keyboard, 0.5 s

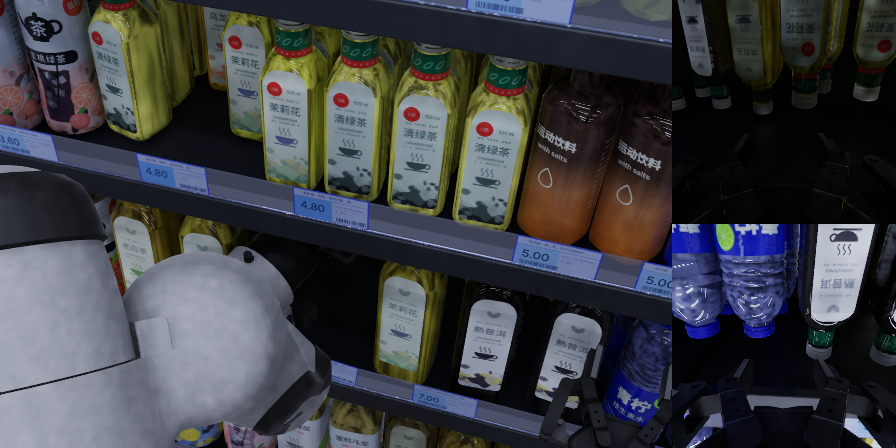R 281 654 474, 35 -24 91, -93 0 36, 56. L 18 664 749, 63 -18 76, -77 1 64, 56. Camera 809, 0 70 72, 100 0 0

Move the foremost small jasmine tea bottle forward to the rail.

L> d4 f9 w21 i1 q4 l1 x1
